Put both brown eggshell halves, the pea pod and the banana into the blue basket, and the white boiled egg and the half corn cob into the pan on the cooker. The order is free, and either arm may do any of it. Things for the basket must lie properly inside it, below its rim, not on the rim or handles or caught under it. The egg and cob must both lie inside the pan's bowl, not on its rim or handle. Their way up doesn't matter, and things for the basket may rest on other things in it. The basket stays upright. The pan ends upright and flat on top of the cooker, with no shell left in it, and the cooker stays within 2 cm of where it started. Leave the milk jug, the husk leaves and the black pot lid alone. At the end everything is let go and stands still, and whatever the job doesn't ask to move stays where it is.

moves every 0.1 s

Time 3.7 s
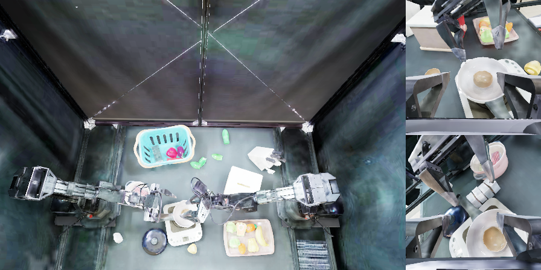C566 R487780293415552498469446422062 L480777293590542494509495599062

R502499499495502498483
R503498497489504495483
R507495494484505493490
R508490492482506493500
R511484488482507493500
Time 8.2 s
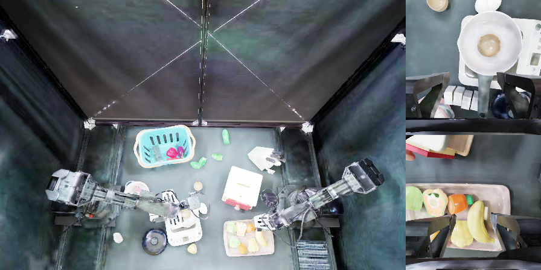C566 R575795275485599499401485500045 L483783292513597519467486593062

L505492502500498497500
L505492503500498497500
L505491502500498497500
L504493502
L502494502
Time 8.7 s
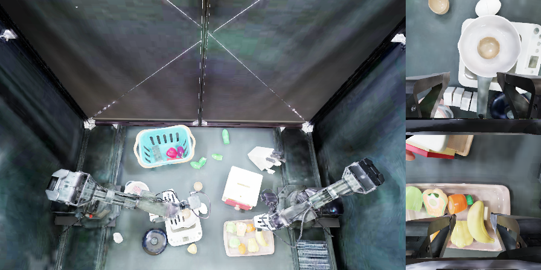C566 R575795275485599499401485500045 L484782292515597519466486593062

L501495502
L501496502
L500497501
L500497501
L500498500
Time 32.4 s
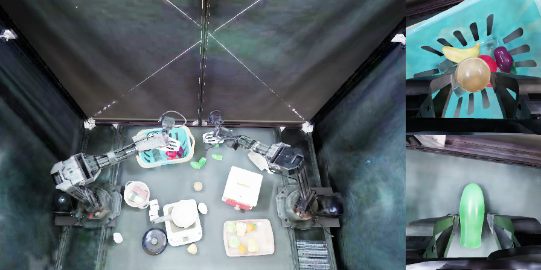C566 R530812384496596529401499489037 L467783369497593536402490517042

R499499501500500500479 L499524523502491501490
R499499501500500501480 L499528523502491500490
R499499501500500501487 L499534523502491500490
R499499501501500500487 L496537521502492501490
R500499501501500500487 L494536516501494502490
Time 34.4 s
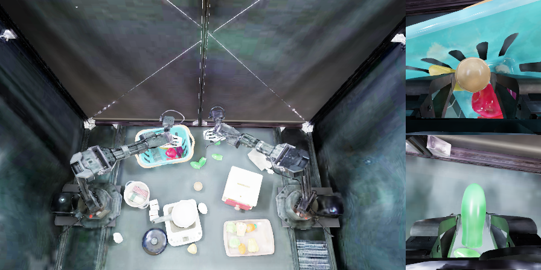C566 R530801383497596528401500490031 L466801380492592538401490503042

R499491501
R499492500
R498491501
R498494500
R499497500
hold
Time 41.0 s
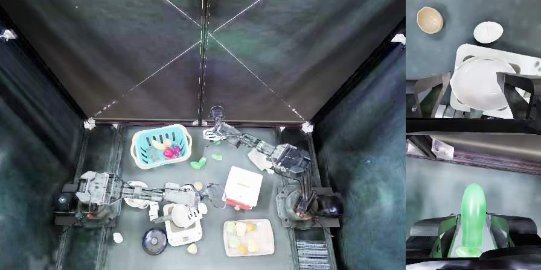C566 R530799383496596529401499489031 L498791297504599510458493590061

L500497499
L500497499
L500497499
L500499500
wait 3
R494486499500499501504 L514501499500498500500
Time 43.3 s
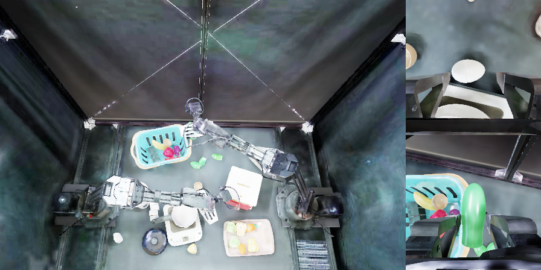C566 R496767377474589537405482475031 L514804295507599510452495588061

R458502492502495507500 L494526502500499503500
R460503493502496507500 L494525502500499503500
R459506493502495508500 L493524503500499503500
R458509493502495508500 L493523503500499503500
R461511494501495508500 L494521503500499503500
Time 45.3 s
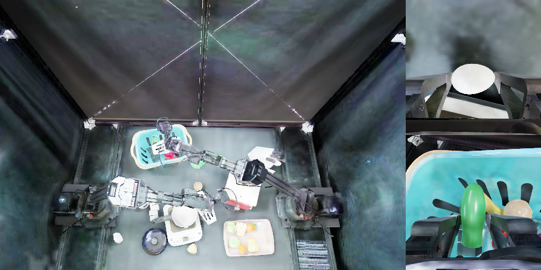C566 R455794370443574536420459457031 L513813295504599510451493587051

R500508500 L500500500500500500488
R500507500 L501499500500500500488
R500505500 L500500500500500500494
L501499500500500500494
L500489500500500500494
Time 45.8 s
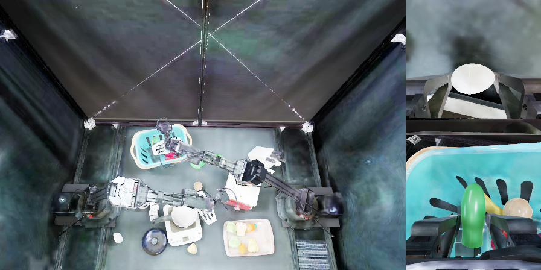C566 R455795370443575535419459457031 L512813295504599510451493587049

R500502500 L500480500500500500504
L502479499
L505475499
L506472498500501496500
L507471499500501496500
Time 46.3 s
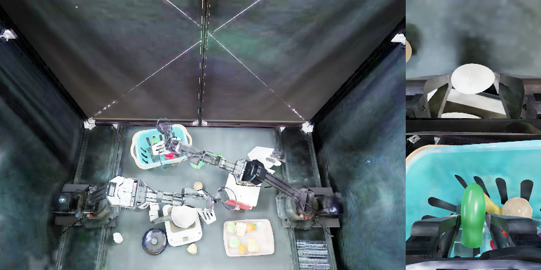C566 R455796370444575535419459457031 L511810296500599510451491587049

L506473498500501496500
L506476499500500496500
L506476498500500496500
L506476498500501496500
L506477498500501496500
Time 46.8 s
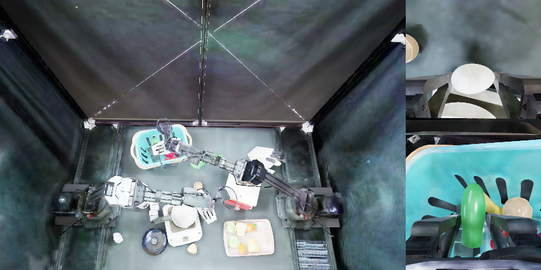C566 R455796370444575535419459457031 L511805296500599510451491587049

L506479498500501496500
L506482498500501496500
L506484498500501496500
L506485498500501496500
L506485498500501496500
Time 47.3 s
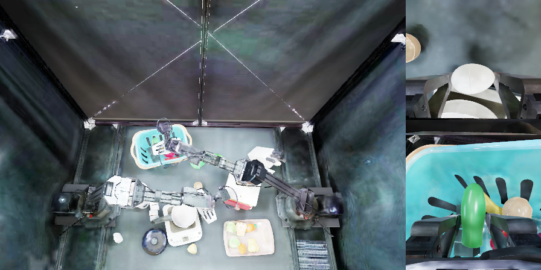C566 R455796370444575535419459457031 L511804296501599510451492587049

L506485498500501496500
L504489498
L502494498
L502497498
hold
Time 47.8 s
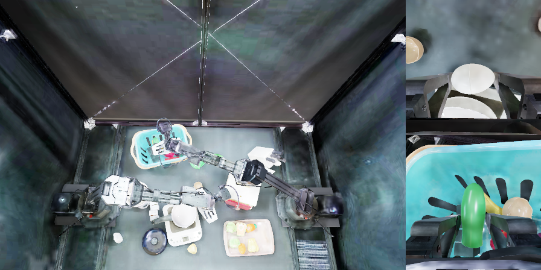C566 R455796370444575535419459457031 L513800296504599510451493587049

hold
hold
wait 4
R500500500500500500515 L499485500500501500500
R500500500500500500515 L497470499500503500500
R500500500500500500510 L498474499
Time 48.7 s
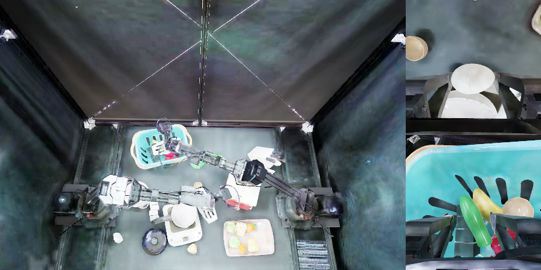C566 R455796370444575535419459457044 L512794295505599510453493588049

L490476496500505499500
L480476493500508499500
L478478492500508499500
L470492491501510499500
L463505490501513500500
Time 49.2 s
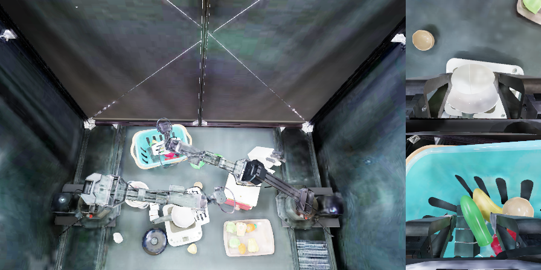C566 R455796370444575535419459457044 L505784292510599510465495593049

L469509491501511500500
R503486498 L474521493501509500500
R507473496 L477533495501509500500
R510458494500498499517 L484534497501506501500
R511450493501496498517 L491530498501503502500
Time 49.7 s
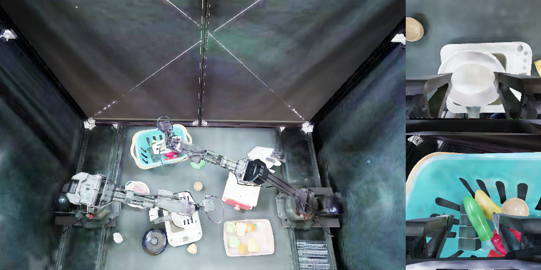C566 R457789369445576534419461457056 L497790288515598509478495597049

R511453493502496498510 L495524500
R514456492504491495500 L495528501500501503500
R518458489505486492500 L495533501500500504500
R521462487505482490500 L495535502500500504500
R522466488505482490500 L494535501500499505500
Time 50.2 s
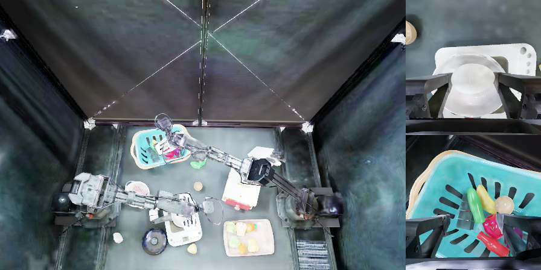C566 R463776365449581529425474439061 L498796288517598509479495598049

R523471488504482489500 L494529501501499505500
R525475489504483489500 L493522501501499505500
R526477489504482489500 L493518502500499504500
R527477488503482490500 L493517502500499504500
R527482488502483490500 L492517502500499505500
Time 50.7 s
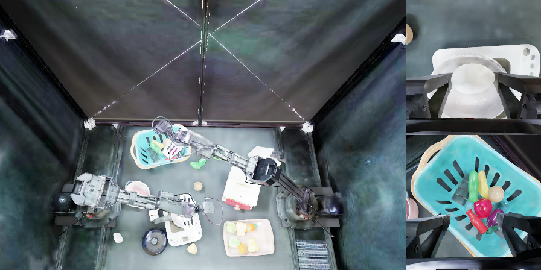C566 R472766359457588521443491418061 L498799288517598509479495598049

R525486490501486491500 L493516501500499505500
R522487492501488493500 L494513501500499504500
R516492496500493496500 L496508501
R513493498500495497500 L497504501
R512494497500496497500 L498503501
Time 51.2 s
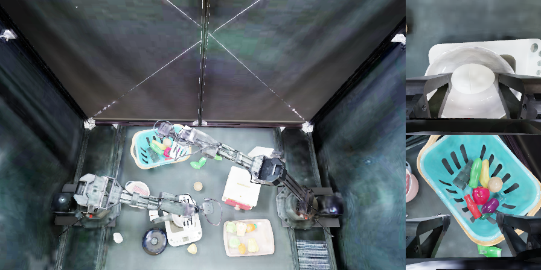C566 R478763356461591516456497410061 L496802288513599509479494598049

R512494497499496497500
R512494497499496498500
R511494497500497498500
R511494497500497498500
R511494497500497498500
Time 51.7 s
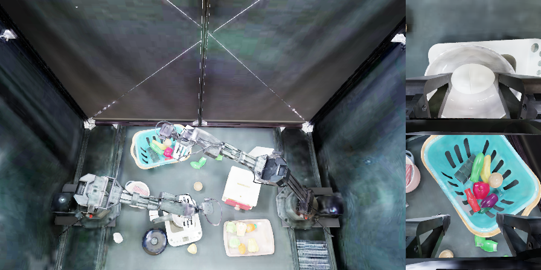C566 R481760355463592515461499408061 L496802288513599509479494598049

R509497498499498498500
R506498499
R504498500
R504499501
R503499501
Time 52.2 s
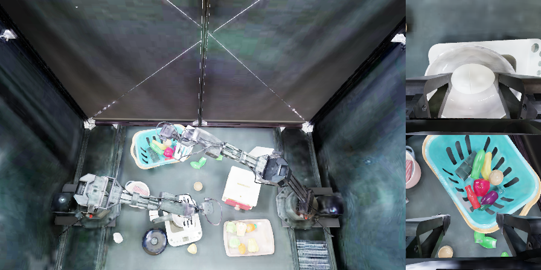C566 R482760354464592514462499408061 L496802288513599509479494598049

R503498501
R502498501
R502499500
hold
hold
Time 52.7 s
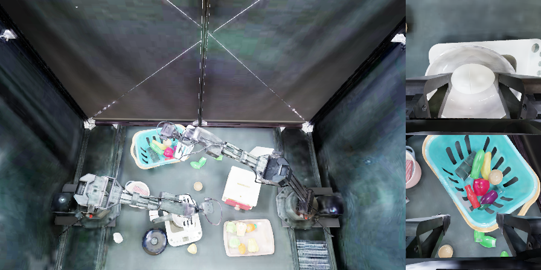C566 R483759354464592513462499408061 L496803288513599509479494598049

hold
hold
L501500500500500500514
L500500500500501500509
L501499499500501500505
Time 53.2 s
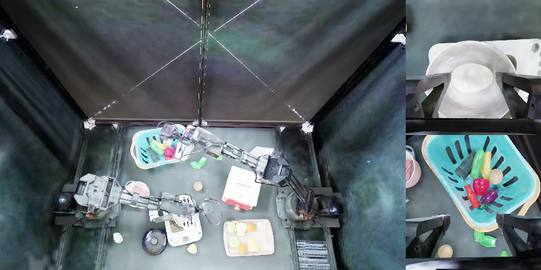C566 R483760354464592513462499408061 L496803288513599509479494598058

hold
hold
hold
R507499494500499500500
R514498489500498500500
R521500484501496500500
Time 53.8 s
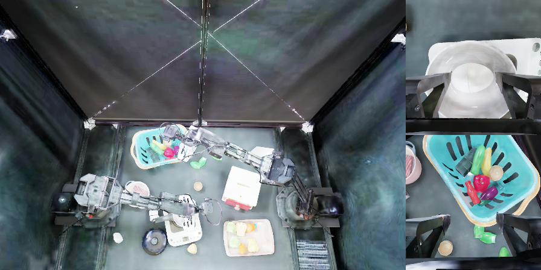C566 R486759353464592513463499407061 L496803288512599509479494598058

R524504483501495501500
R525515480500494500500 L500486499
R525524478499494500500 L499473499
R515520483499495500500 L500474499
R512524482500496500500 L501476497500505497500
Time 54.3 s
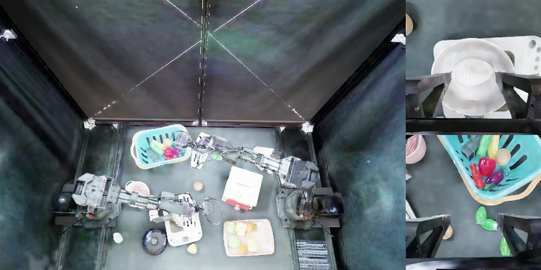C566 R497764347462592511469499405061 L495798289511599509480493598058

R512530478500496499500 L501479496500511497500
R512531476500495499500 L502479494499513497500
R511533474500495499500 L501482492499514498500
R511536475500496499500 L501483491499514498500
R510536475500497499500 L500485491500514498500
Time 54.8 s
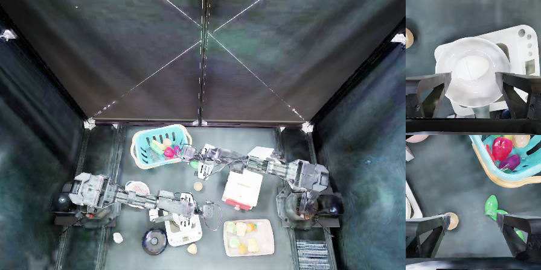C566 R502776338462592509474499403061 L494794287512599507499493600058

R509537474499497499500 L500486490500515498500
R509538474 L500487489499515498500
R509537475500498499500 L500488489499515497500
R510538474 L500487488499517497500
R509538473 L499488486499520497500
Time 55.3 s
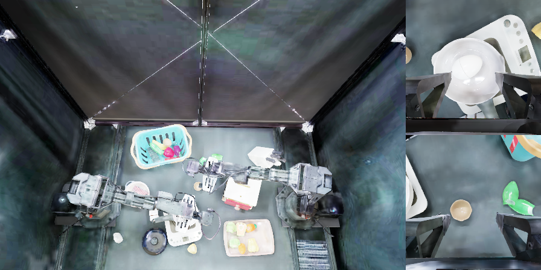C566 R507790328462592509476499403061 L494792284513599504524493597058

R506529481 L499490488499513498500
R503518489 L498491488499514498500
R501510496 L498491487499517497500
R501508497 L498491485499521497500
R501508497 L498492484499522497500
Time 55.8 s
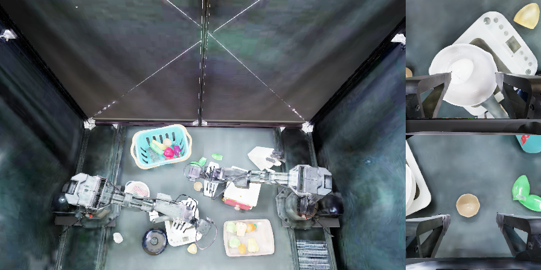C566 R508794325461592509477499403061 L493791280515599500549493587058

R501508497 L497494484499522498500
R500507498 L496494484499521498500
R501506498 L496495483499521497500
R500503499 L496495483499522497500
L495497483499521498500
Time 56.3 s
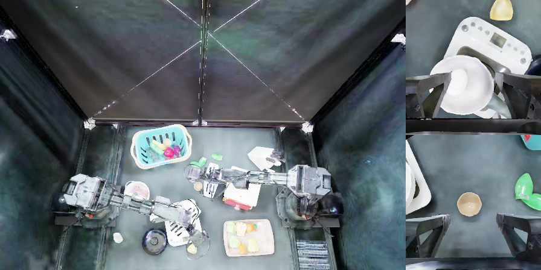C566 R508796324462592508477499403061 L492790274516599494575492566058

L494498482499521498500
L494500483499520498500
L495500484499517498500
L495500486499514498500
L496501487499512498500
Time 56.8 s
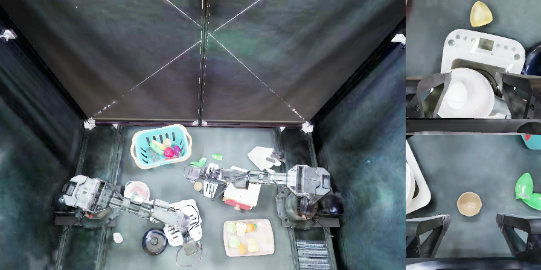C566 R508796324462592508477499403061 L490791269516598490590490543058

L496502487499511499500
L496503488499510499500
L495503490499507500500
L495502492499503500500
L495503494
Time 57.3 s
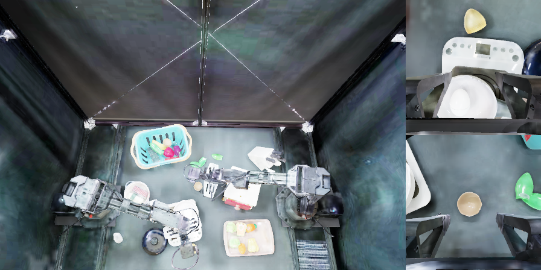C566 R508796324462592508477499403061 L490791267517598488593488534058

L495502495
L495502495
L494502495
L496500496
L498500497
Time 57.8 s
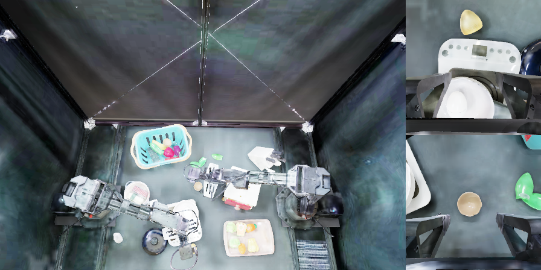C566 R508796324462592508477499403061 L489792266516598488594489533058

L499499498
hold
hold
L500498501
L500498501
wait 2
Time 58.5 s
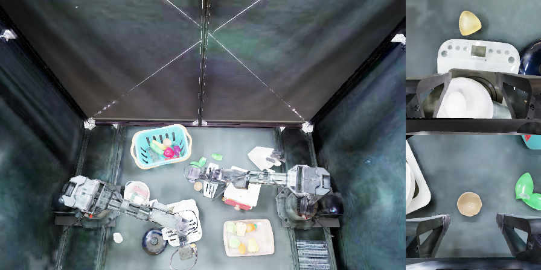C566 R508796324462592508477499403061 L488792266516598487594489533058

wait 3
L505509489
L510517477
R495509501 L514523468
R489518500 L516525464
R488519500 L514521471
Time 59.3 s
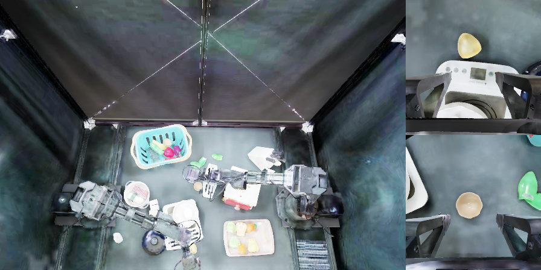C566 R507800324463593508477499403061 L492798255516598487593489534058

R487521501 L513523477
R488525501 L513525481
R489523501 L511527487
R491518501 L509528492
R493509500 L507524495
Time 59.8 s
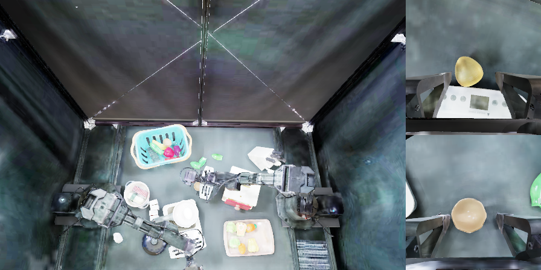C566 R504810325464593508477499403061 L495808249516598487594489533058

R494502500 L506521498
R495498499 L504514498
R496498499 L503509499
R496498500 L501506499
R496498500 L501506499
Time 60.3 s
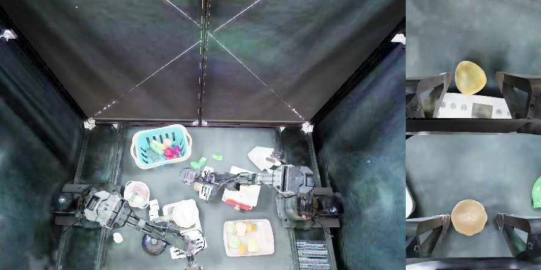C566 R503811325463593508477499403061 L496811249517598487593489534058

R496498500500499501487 L501505499501501501487
R498499500500499501487 L501505499501501501487
R499500500500499500493 L502502499500501500493
hold
hold
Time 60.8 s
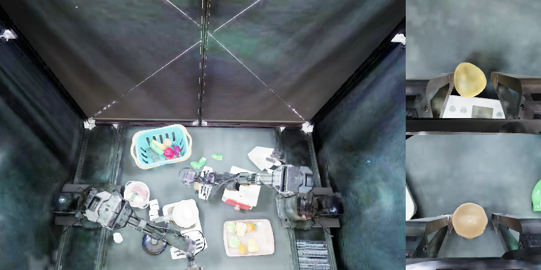C566 R502810325462592508478499403049 L496812249516598487594489533045

hold
R501500500500500500479 L501500500500500500474
R500499500500500500479 L500500500500500500474
R501500500500500500488 L500500500500500500486
R501500501500500500491 L500500500500500500490
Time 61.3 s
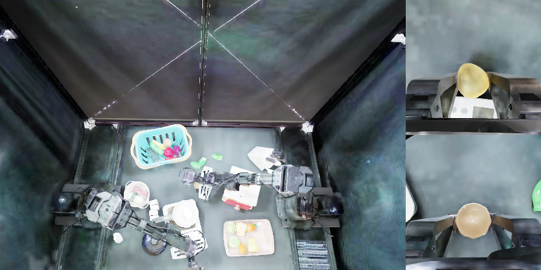C566 R502810325462592508478499402038 L496812248516598487594489533030

R501500500500500500491 L499500501500500500490
R501500500500500500491 L500500500500500500490
R502489500 L499490501
R503479500 L499479502
R503464500 L498465501
R503455500 L501452501
R501465500 L501462500
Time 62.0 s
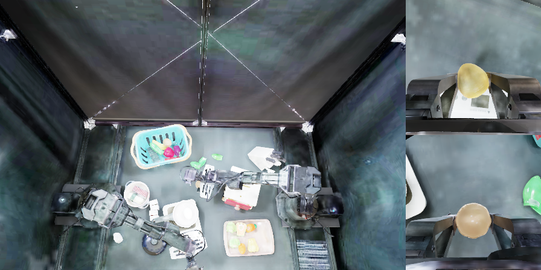C566 R504801324464593507478499402038 L495804249514598488594491532030

R499480501 L502476501
R498491501 L502487501
R497493501 L502489501
R498493501 L502489500
R498493501 L503489500
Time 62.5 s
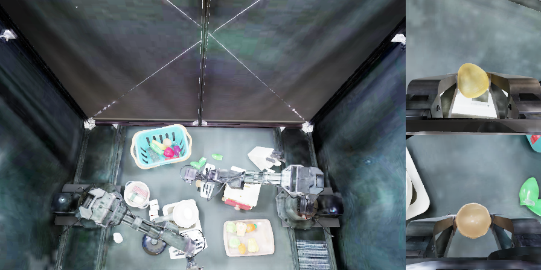C566 R505799324463593507478499402038 L495801249515598488594490532030

R498494501 L501493500
R498497500 L501495500
L500498500
hold
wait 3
R495486505500502501490 L497493509500495499490
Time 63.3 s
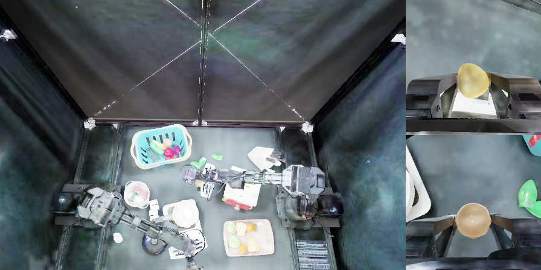C566 R504797324462592508478499402038 L495799249516598488594489534030

R490473510500503501490 L494486518499489498490
R490474511500503501490 L493488519499489499490
R488474514499505502490 L493493523499487499490
R485472516499507503490 L492497523499486499490
R484470517499507503490 L492497523499486498490
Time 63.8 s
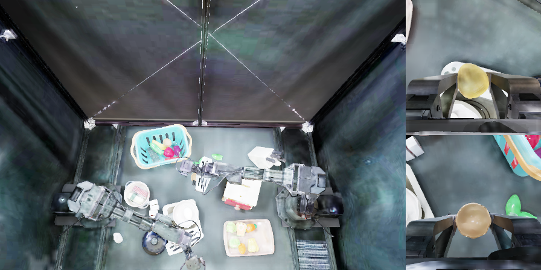C566 R498784329459591509473498404038 L494793256522597489585486550030

R483473520499508503490 L492499523499485499490
R480476522499510503490 L492500524498484499490
R480481523499510503490 L492501523498485499490
R478484525499512504490 L492502522499485498490
R475486526499513505490 L491503522499485498490
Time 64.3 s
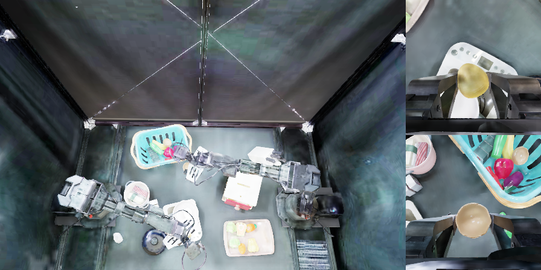C566 R489772338454588515459494409038 L492790264529595491571485569030

R476489526498513505490 L491504520499486499490
R474492528498514506490 L492505522498485499490
R472495530498515507490 L491507524498483498490
R477500526499512505490 L492507520498486499490
R476503526499513506490 L492508520498486499490
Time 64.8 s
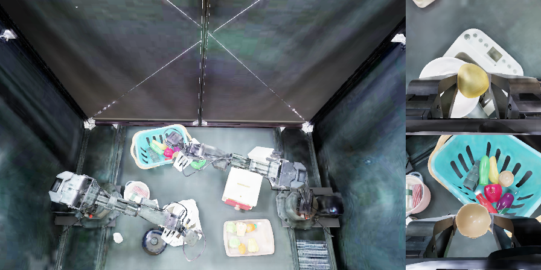C566 R479767348449583522443486419038 L490789271535594494552486584030

R472506528498514508490 L491509521498484498490
R476507524498512507490 L492510519498486499490
R476512525499512507490 L492511518498487499490
R474516526499513507490 L491513518498486499490
R475517524499512507490 L492513518498487499490
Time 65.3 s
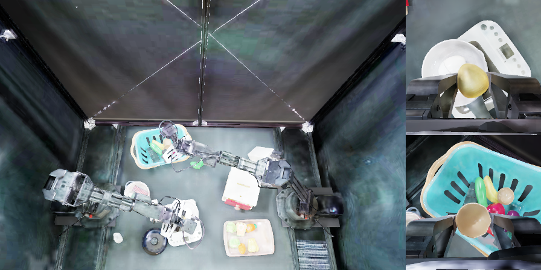C566 R468770357444578530430476433038 L489790278540592498532488594030

R476520525499511507490 L493513516499488499490
R476524525499510507490 L492515515499489499490
R483520520499507505490 L493514512499493500490
R485522518500506504490 L494515511499493500490
R485523518500506504490 L493517512499492500490
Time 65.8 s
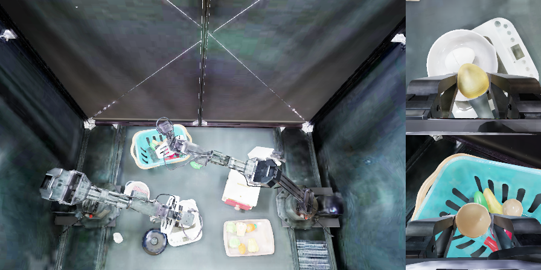C566 R460779364442573535425468442038 L487792283544590501518491598030

R489521513500504503490 L494515510500494501490
R491519512500503502490 L495516509500495501490
R493517512501503502490 L495517508500496501490
R493518512501503502490 L495518508500496501490
R494515510 L495517507500496502490
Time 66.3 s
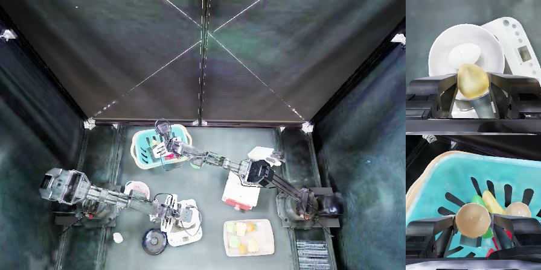C566 R456787367441572537424465445038 L487794285546589502510492599030

R496512510 L495515506500497502490
R497510508 L494514505501499503490
R498510509 L495513505501500503490
R497510507 L495513505501500503490
R498509507 L495513504501500503490
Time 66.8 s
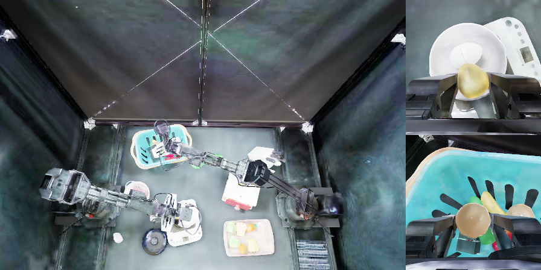C566 R454792369441571537424465446038 L487795286546589502509493599030

R498508507 L494514504501500504490
R499506506 L496511503501500503490
R500503506 L497507502
R500502505 L498504501
R500502505 L499503501
